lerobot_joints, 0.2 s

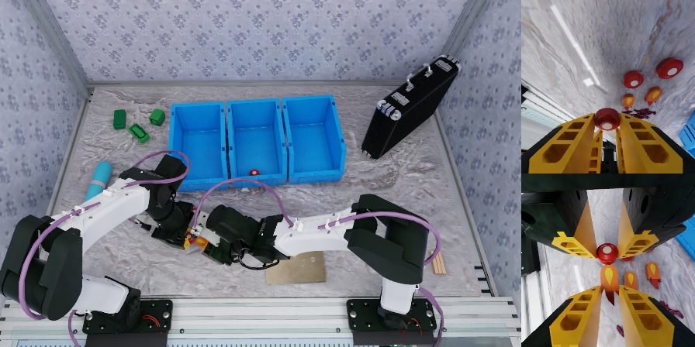R joints 70 104 57 -1 0 0, 160 121 63, 24 62 -75, 94 -35 0, 21. L joints -25 79 45 -54 17 -93, 177 175 67, -10 -28 -96, 94 -35 1, 29. Camera -164 -2 934, 52 0 -86, -1 -100 0
{"right_j1.pos": 69.6, "right_j2.pos": 104.3, "right_j3.pos": 57.2, "right_j4.pos": -0.9, "right_j5.pos": 0.5, "right_j6.pos": -0.2, "right_grip.pos": 23, "left_j1.pos": -24.7, "left_j2.pos": 79.2, "left_j3.pos": 45.3, "left_j4.pos": -54.3, "left_j5.pos": 16.8, "left_j6.pos": -93.1, "left_grip.pos": 31}

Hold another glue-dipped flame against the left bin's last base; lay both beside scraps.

{"right_j1.pos": 69.6, "right_j2.pos": 104.2, "right_j3.pos": 57.2, "right_j4.pos": -1.1, "right_j5.pos": 0.6, "right_j6.pos": -0.3, "right_grip.pos": 0, "left_j1.pos": -25.2, "left_j2.pos": 80.7, "left_j3.pos": 45.5, "left_j4.pos": -53.8, "left_j5.pos": 17.0, "left_j6.pos": -94.0, "left_grip.pos": 0}
